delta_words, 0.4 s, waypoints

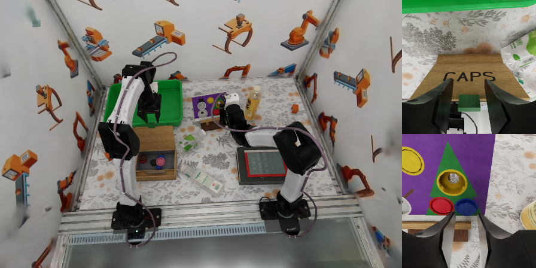R 97 844 643, -18 31 93, 98 -1 19, 30. L -233 777 558, 0 100 7, 100 0 3, 44. Camera 950, -2 85 52, 100 2 0

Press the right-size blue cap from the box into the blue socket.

R left 1 away 6 tipaway 0 close 18 L right 0 open 1
